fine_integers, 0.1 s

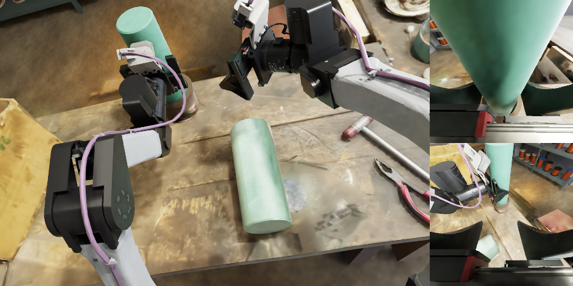R 462 19 233, 52 82 -22, 84 -54 -1, 87. L 589 203 163, 100 -4 3, -4 -100 0, 79. Camera 2 -5 701, 52 14 -84, -9 -97 -22
46153,1898,23279,-18154,-9842,-14511,8700,58917,20312,16314,21665,-466,22290,7893

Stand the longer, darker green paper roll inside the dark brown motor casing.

46168,1872,23305,-18162,-9817,-14507,8700,58809,20320,15753,21845,-462,22120,3900
